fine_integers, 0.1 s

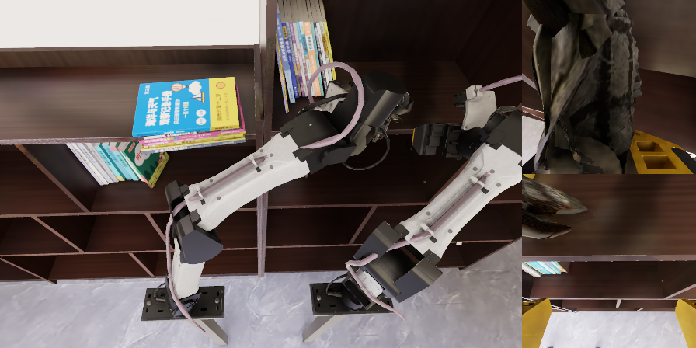R 249 -380 69, 78 1 -63, 0 -100 -2, 93. L 281 -234 141, 76 -58 -28, 27 -10 96, 13. Camera -166 19 549, 56 -1 -83, -3 -100 0
24878,-38015,6921,-28190,132,-13507,9347,28078,-23439,14145,16581,9085,5783,1346

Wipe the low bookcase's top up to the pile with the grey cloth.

24880,-38015,6925,-28190,130,-13509,9400,24693,-21288,16856,16656,8281,5540,724
